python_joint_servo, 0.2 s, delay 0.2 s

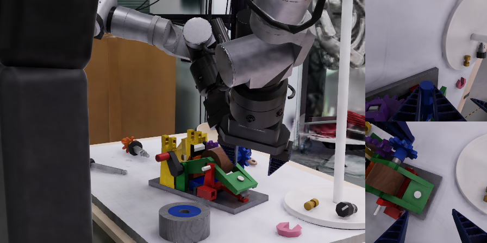R joints -38 -66 78 -109 -28 16 -49, 310 -131 98, 37 56 -74, 69 -70 -18, 64. L joints -41 29 -46 -72 70 52 46, 389 6 83, 14 -56 -82, 24 -78 57, 18. Camera -261 -909 385, 47 86 -21, 88 -48 0
right.servo_j([-0.667, -1.152, 1.365, -1.901, -0.489, 0.285, -0.854])
right.gripper.move(0.064)
left.servo_j([-0.711, 0.507, -0.795, -1.263, 1.217, 0.908, 0.797])
left.gripper.move(0.018)

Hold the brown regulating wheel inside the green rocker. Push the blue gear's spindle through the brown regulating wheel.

left.servo_j([-0.697, 0.512, -0.802, -1.294, 1.199, 0.905, 0.773])
left.gripper.move(0.000)
